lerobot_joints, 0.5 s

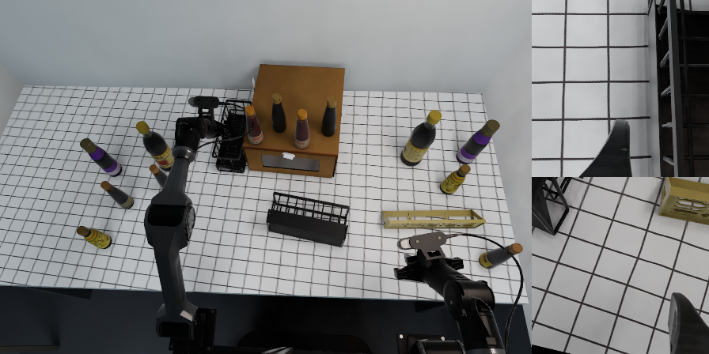R joints 6 48 -36 10 51 -13, 205 -252 178, 49 14 -86, 26 -97 -1, 24. L joints -1 130 -115 -5 47 6, 580 311 129, 55 -2 -84, -4 -100 0, 69. Camera -6 2 1029, 42 13 -90, 11 -99 -10
{"right_j1.pos": 6.5, "right_j2.pos": 48.0, "right_j3.pos": -35.8, "right_j4.pos": 9.8, "right_j5.pos": 50.8, "right_j6.pos": -12.8, "right_grip.pos": 24, "left_j1.pos": -1.4, "left_j2.pos": 129.7, "left_j3.pos": -115.2, "left_j4.pos": -5.3, "left_j5.pos": 47.5, "left_j6.pos": 6.4, "left_grip.pos": 69}

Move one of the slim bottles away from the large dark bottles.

{"right_j1.pos": 6.5, "right_j2.pos": 48.0, "right_j3.pos": -35.8, "right_j4.pos": 9.8, "right_j5.pos": 50.8, "right_j6.pos": -12.8, "right_grip.pos": 24, "left_j1.pos": 2.9, "left_j2.pos": 112.5, "left_j3.pos": -93.3, "left_j4.pos": -3.5, "left_j5.pos": 42.3, "left_j6.pos": 3.0, "left_grip.pos": 70}
